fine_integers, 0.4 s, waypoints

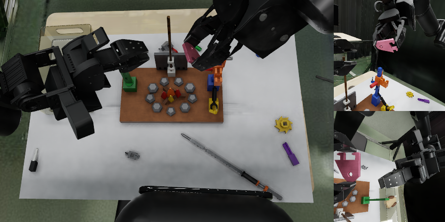R 393 -11 334, -37 68 -63, 93 21 -32, 55. L 408 94 313, 40 -87 -29, -27 19 -94, 18. Camera 137 8 821, 29 6 -96, 1 -100 -6
39337,-1123,33361,-15498,-16712,-3458,5513,40842,9417,31334,-7145,22979,-17639,1764

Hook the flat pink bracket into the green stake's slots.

39366,-1136,33414,-15491,-16713,-3462,1406,41491,6385,34378,-6027,28132,-16890,1670
